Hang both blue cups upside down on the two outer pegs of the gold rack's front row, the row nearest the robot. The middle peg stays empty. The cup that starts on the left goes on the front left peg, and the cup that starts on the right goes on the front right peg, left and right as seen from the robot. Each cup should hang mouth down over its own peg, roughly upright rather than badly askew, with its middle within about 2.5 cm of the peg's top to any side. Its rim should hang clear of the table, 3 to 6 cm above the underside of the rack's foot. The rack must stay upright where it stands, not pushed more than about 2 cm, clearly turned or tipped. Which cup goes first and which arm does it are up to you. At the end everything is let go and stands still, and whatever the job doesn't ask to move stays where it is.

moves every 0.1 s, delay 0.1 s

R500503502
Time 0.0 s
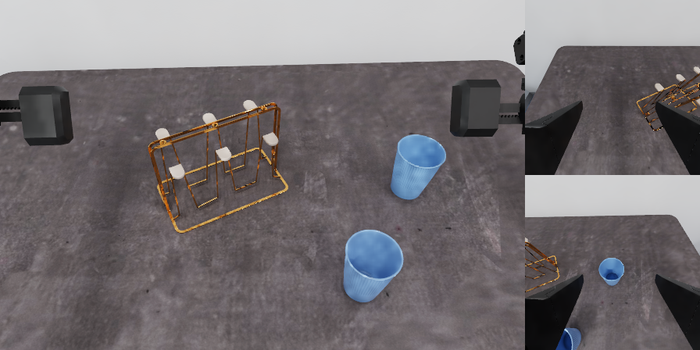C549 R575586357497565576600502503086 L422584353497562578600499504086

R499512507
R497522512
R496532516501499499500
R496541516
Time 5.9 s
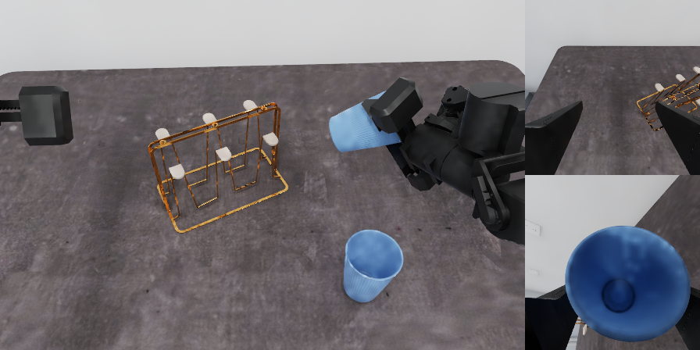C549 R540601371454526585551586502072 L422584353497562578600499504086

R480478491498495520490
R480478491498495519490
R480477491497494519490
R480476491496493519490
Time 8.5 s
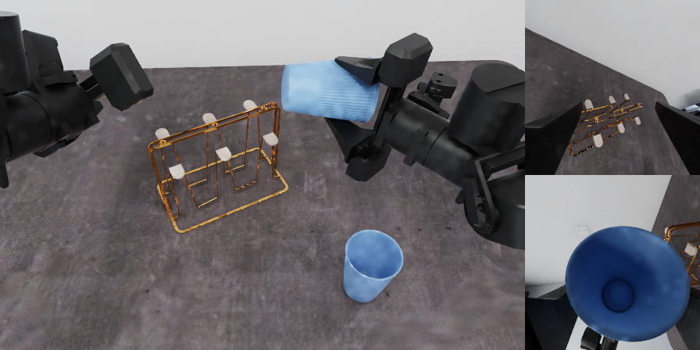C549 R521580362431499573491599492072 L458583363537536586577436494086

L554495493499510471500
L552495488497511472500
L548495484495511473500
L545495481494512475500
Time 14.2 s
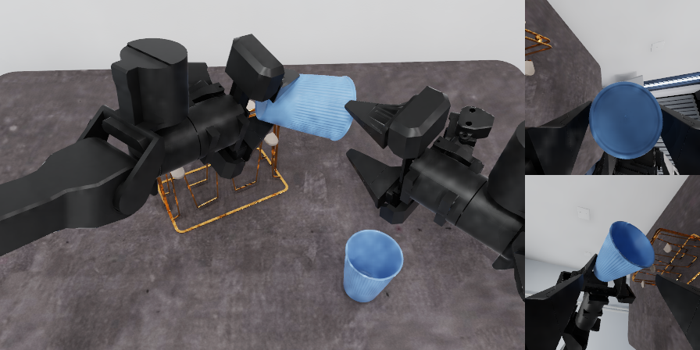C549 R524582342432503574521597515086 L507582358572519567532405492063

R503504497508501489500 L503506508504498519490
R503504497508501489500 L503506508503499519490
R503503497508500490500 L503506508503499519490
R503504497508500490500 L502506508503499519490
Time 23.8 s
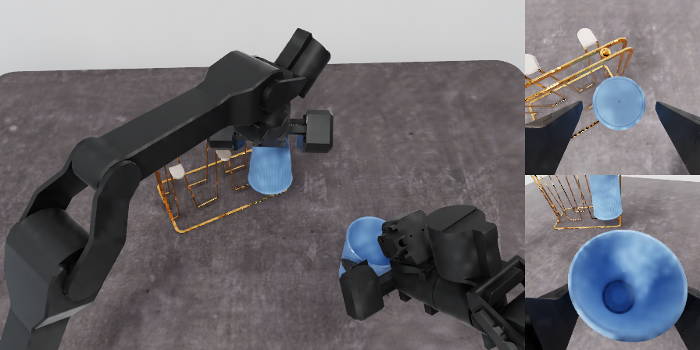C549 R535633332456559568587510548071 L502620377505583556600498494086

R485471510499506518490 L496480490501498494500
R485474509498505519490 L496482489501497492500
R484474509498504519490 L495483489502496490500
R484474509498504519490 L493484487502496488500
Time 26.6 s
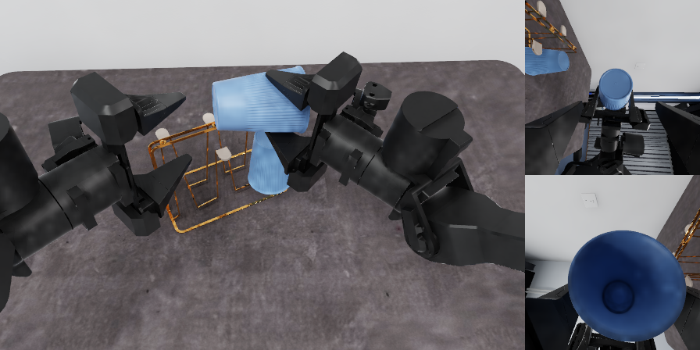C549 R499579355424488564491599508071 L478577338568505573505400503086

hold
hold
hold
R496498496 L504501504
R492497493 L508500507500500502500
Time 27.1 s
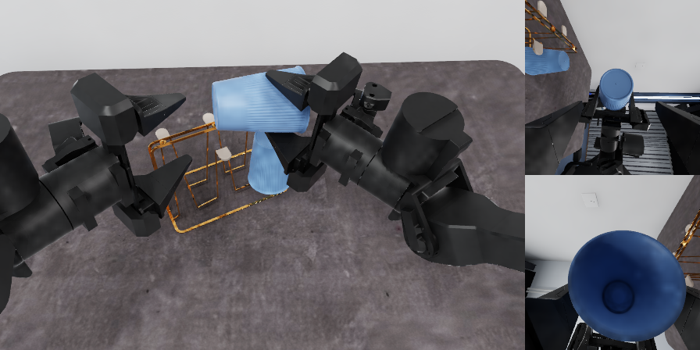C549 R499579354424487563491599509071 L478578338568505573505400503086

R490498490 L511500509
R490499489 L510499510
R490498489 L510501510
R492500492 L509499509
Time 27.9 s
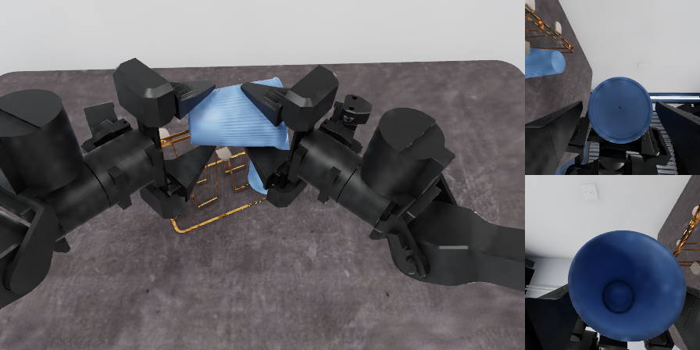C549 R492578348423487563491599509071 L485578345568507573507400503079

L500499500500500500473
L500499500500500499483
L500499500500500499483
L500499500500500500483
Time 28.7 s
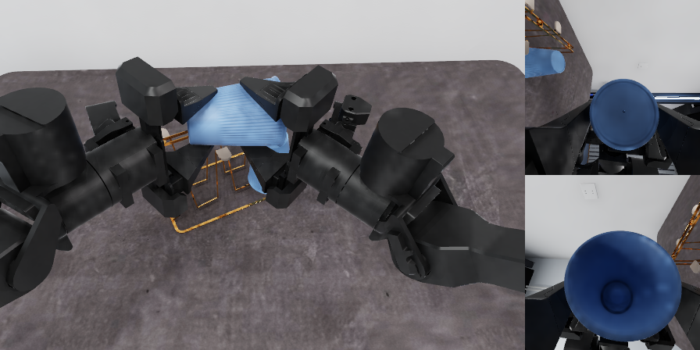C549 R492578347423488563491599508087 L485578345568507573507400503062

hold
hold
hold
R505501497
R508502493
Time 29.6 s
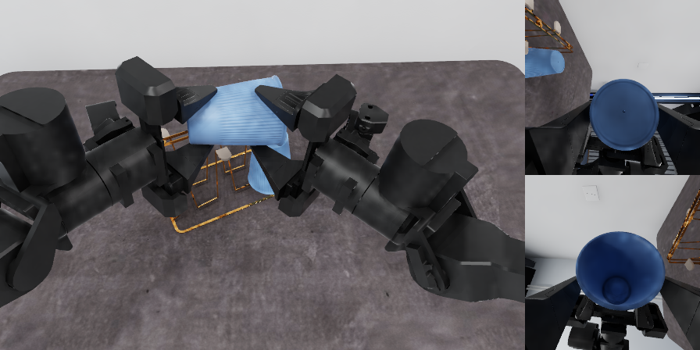C549 R496578344424487563491599509086 L485578345568507573507400503062

R510503491
R511502490
R511503490
R511503492
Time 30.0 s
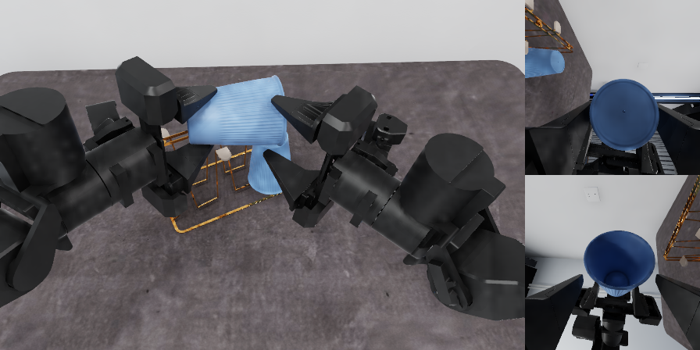C549 R501579340424487563491599509086 L485578345568507573507400503062

R510503491 L498501500501498503490
R511503491 L497503501501497507490
R511503491 L497504502501497509490
R510502492 L498502502501498507490
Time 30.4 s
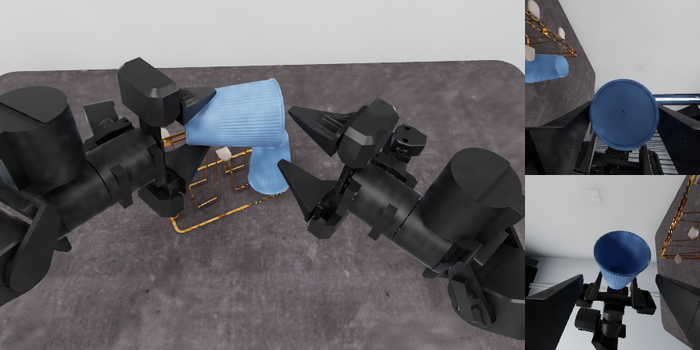C549 R505580337424487563490599509086 L484579346566510574513401502062

R506501495 L496504503501497511490
R502501498 L493506504501496517490
L492507504501496520490
L493507504501496520490
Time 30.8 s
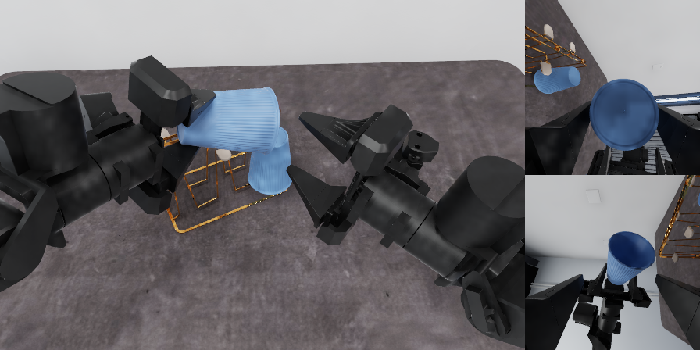C549 R507580335424487563490599509086 L482581347560521577531405502062

L492508504501497520490
L492508504501498521490
L493508505500499521490
L493507504500499520490
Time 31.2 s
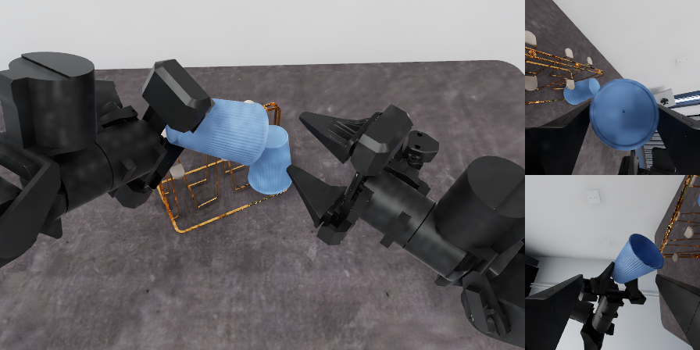C549 R507580335424487563490599509086 L478584348548537579559420502062

L493507504500499520490
L493506503500500519490
L495506503499501517490
L495506503499501515490
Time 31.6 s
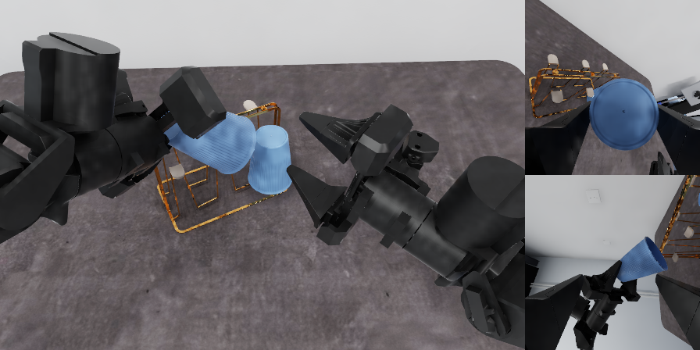C549 R507580335424487563490599509086 L476586349538549579578438501062

L495505503499501514490
L496505502499502514490
L496505502499502515490
L496504502499502515490
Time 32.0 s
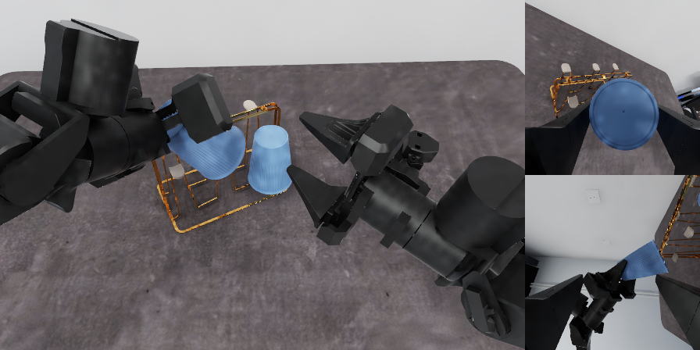C549 R507580335424487563490599509086 L474588350530555577588452500062

L495504503499502514490
L496505503499503513490
L497503502499502509490
L498503501499502509490
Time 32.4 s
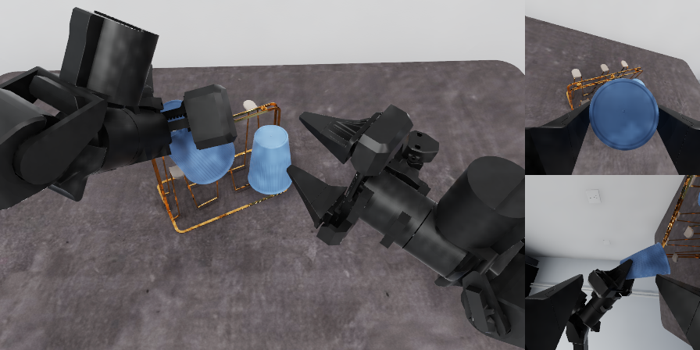C549 R507580335424487563490599509086 L472589351522561576595469497062

L498503501499502510490
L497504501499502510490
L497504501499502510490
L498504502499503510490
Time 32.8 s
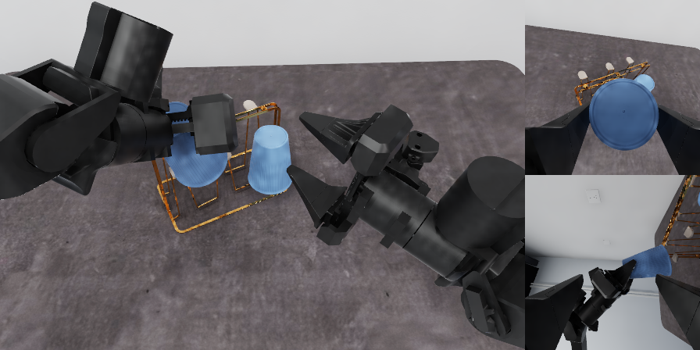C549 R507580335424487563490599509086 L471590352516565574598481495062

L498504502498503510490
L498503502498503510490
L498504502498503511490
L498504502498503510490
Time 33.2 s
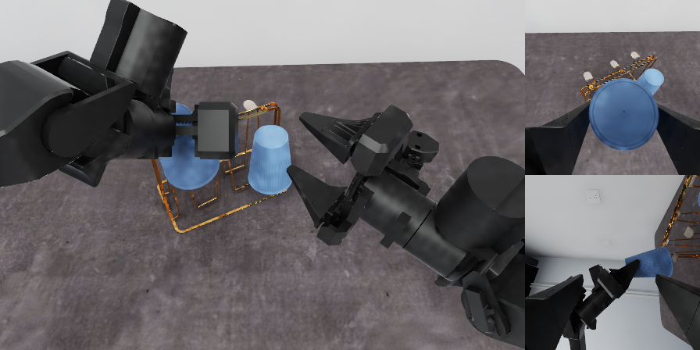C549 R507580335424487563490599509086 L470591352510569572599495491062

L498504501498503511490
L498504501498504511490
L499503501499503508490
L500502501499501503490
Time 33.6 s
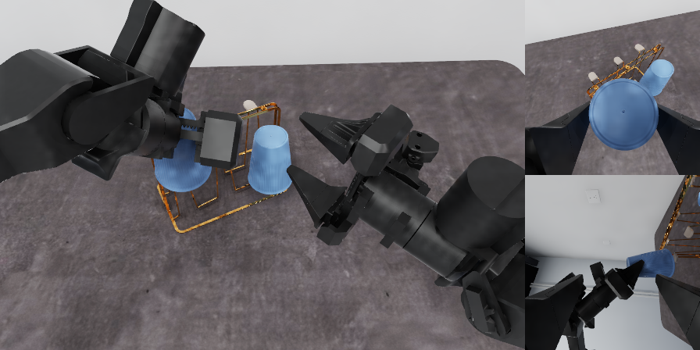C549 R507580335424487563490599509086 L470593353504571570599509485062

hold
hold
hold
hold
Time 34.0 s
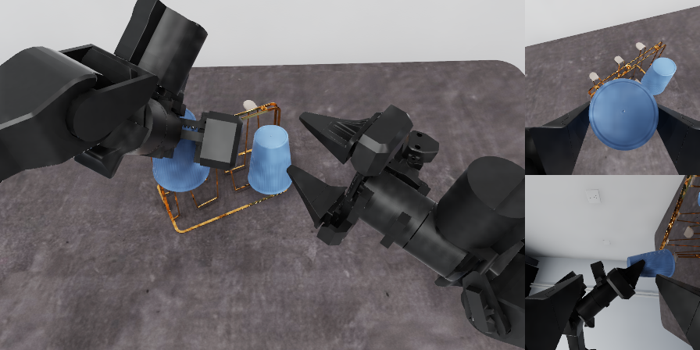C549 R507580335424487563490599509086 L469593353503572570598510485062

L499505502499499500490
L498510505498497500490
L497513506498496500490
L496514506499497500490
L496514507500497500490
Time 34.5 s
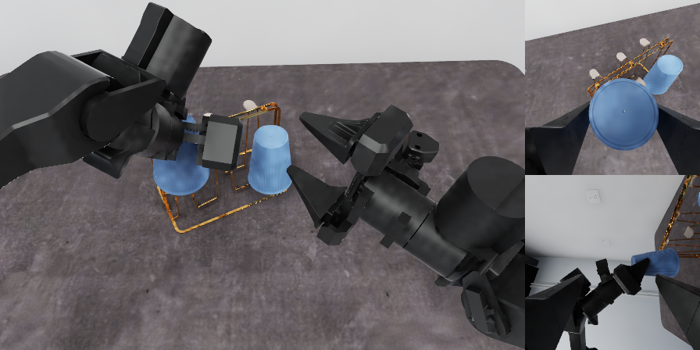C549 R507580335424487563490599509086 L469597355501573568599510488062

L497513507499497499490
L498512506498497499490
L497513505498496498490
L497513506498496498490
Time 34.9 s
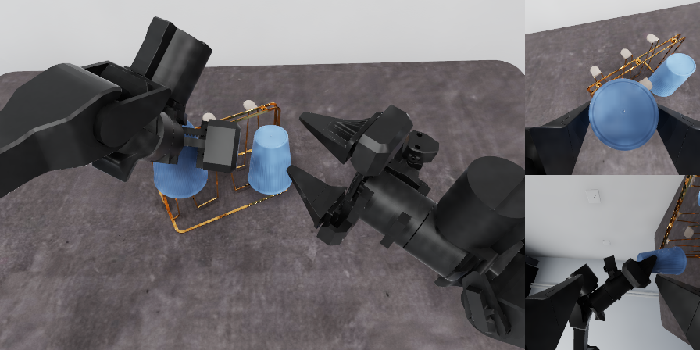C549 R507580335424487563490599509086 L467602357498574567599509492062

L497512505498497498490
L498513505497497498490
L498514505497496498490
L497515505497496498490
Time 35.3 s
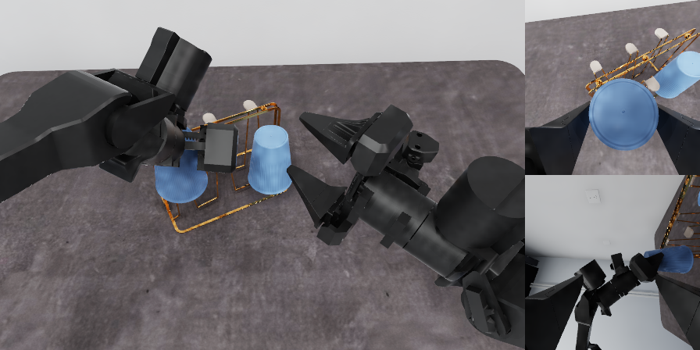C549 R507580335424487563490599509086 L466607359497576564600506497062

L498513504497497498490
L499513504497497498490
L499514503497496498490
L498515503497496498490
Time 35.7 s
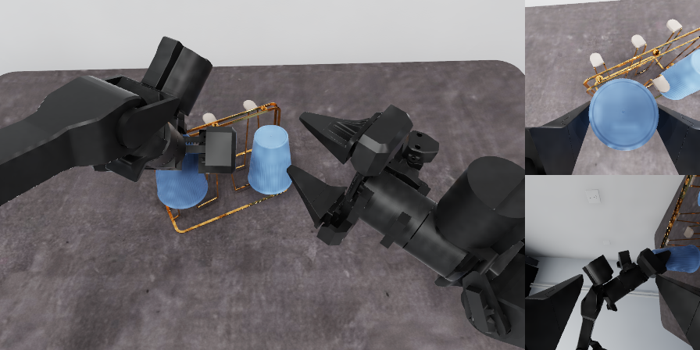C549 R507580335424487563490599509086 L465612361496579561600504502062

L498513503497496498490
L499513503498497499490
L499514503498496499490
L500515502498496499490
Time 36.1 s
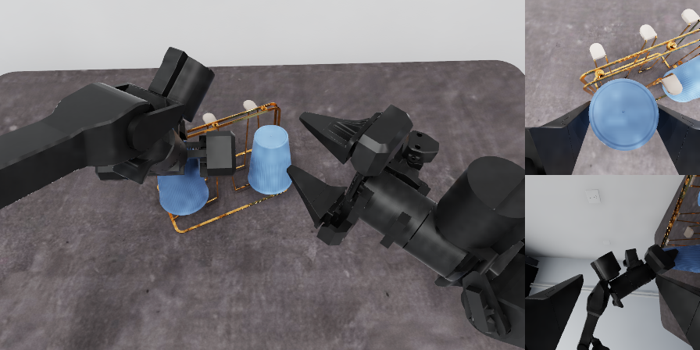C549 R507580335424487563490599509086 L465618362494581558600502507062

L499514502498496499490
L500513502499497499490
L500513501499497499490
L499513501
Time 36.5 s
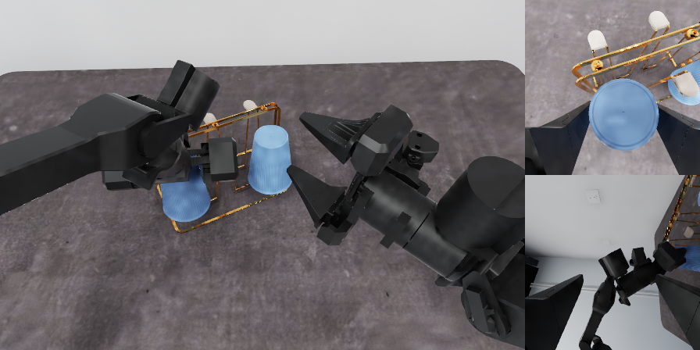C549 R507580335424487563490599509086 L465623362493583556599501512062

L499512501499497500490
L500506501500498500525
L500502500500500500525
L499501499500500500520
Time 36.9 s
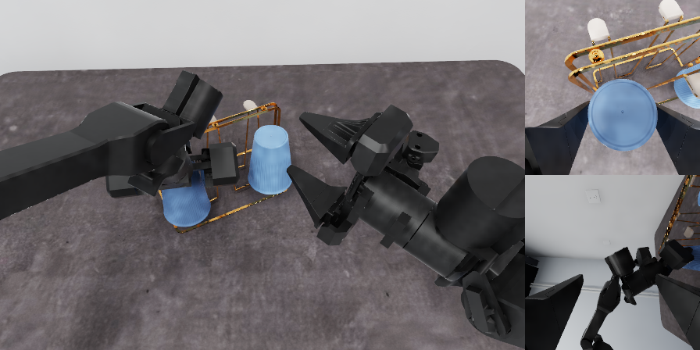C549 R507580335424487563490599509086 L464627363491583555599500515086

hold
hold
hold
hold
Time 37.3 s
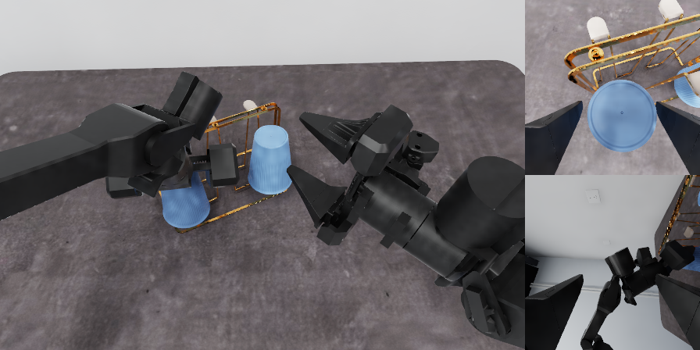C549 R507580335424487563490599509086 L464627363491583555599500515086

hold
L501490494
L502482488
L503470481
L503465476
L503466477
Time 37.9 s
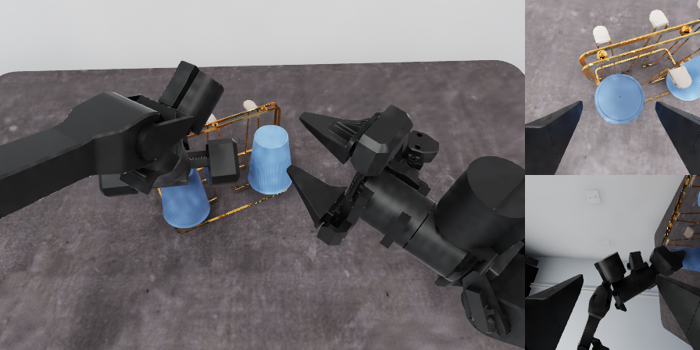C549 R507580335424487563490599509086 L465618357491583556599500515086

L503472481
L502485490
L500495496
hold
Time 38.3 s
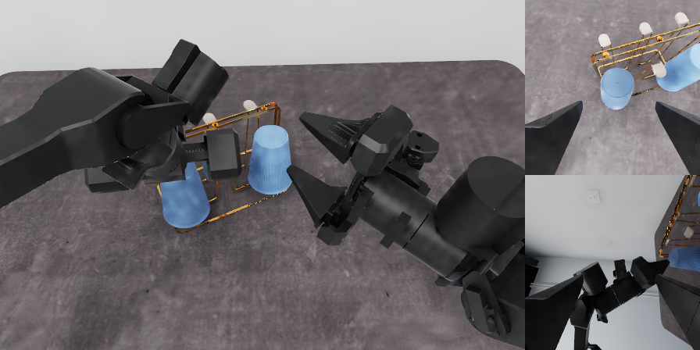C549 R507580335424487563490599509086 L466609351491583556599500515086

hold
hold
hold
hold
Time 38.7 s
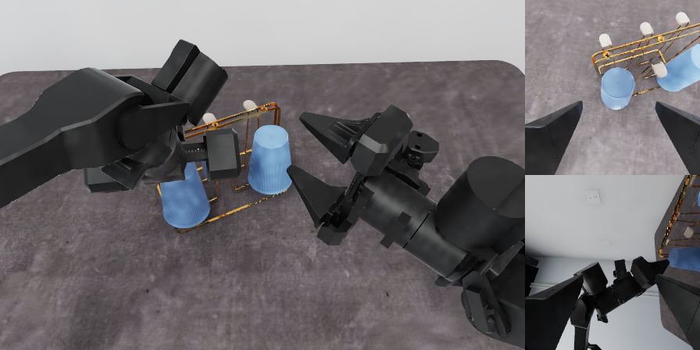C549 R507580335424487563490599509086 L466609351491583556599500515086

hold
hold
hold
hold
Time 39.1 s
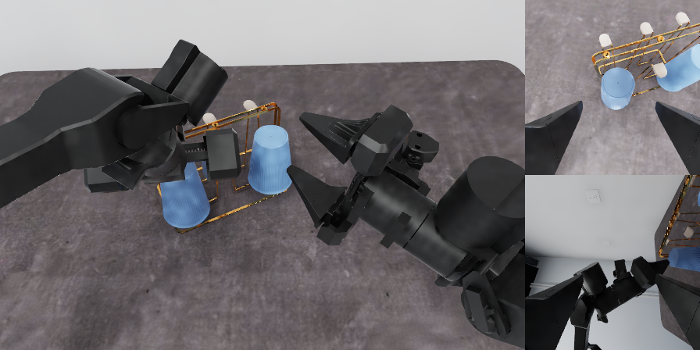C549 R507580335424487563490599509086 L466609351491583556599500515086

hold
hold
hold
hold
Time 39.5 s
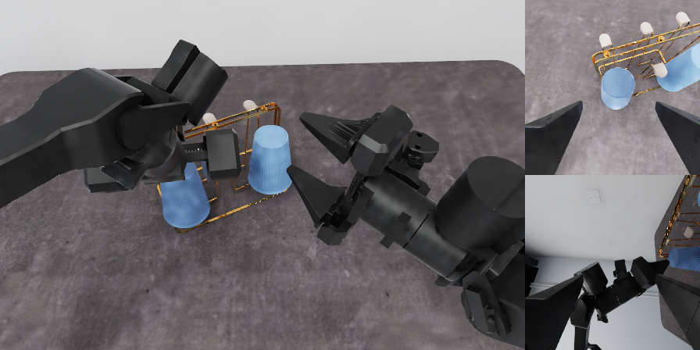C549 R507580335424487563490599509086 L466609351491583556599500515086

done
